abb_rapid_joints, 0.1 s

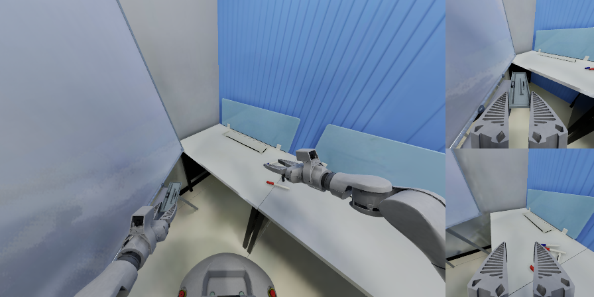R joints -78 -37 25 -145 48 -54 5, 520 -231 229, 82 34 -46, 38 -92 0, 74. L joints 116 4 -6 -153 -7 25 2, 363 263 130, 88 2 -47, 1 -100 -2, 58. Base. Camera 54 23 664, 81 -1 -59, -1 -100 0
T_ROB_R: MoveAbsJ [-78.0,-37.2,25.0,-144.6,47.5,-54.4,4.6], vmax, fine, tool0;
T_ROB_R: g_MoveTo 74.4;
T_ROB_L: MoveAbsJ [116.2,4.3,-6.2,-152.9,-7.4,24.6,2.1], vmax, fine, tool0;
T_ROB_L: g_MoveTo 58.5;
Set_base [0.0,0.0,0.0];

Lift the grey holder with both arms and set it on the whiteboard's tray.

T_ROB_R: g_MoveTo 76.2;
T_ROB_L: MoveAbsJ [115.9,4.2,-6.6,-152.7,-7.7,24.8,2.0], vmax, fine, tool0;
T_ROB_L: g_MoveTo 52.1;
